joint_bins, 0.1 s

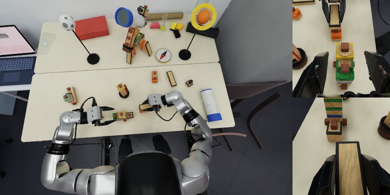R joints -44 -36 35 10 21 14 71, 266 1 62, -15 85 -50, 99 17 0, 31. L joints -11 75 -1 -11 -45 11 -74, 221 147 130, 13 -86 -50, -99 -14 -1, 47. Camera 138 0 703, 27 -1 -96, -5 -100 0

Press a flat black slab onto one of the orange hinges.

128 127 129 128 129 127 128 61 128 128 128 128 128 128 128 150
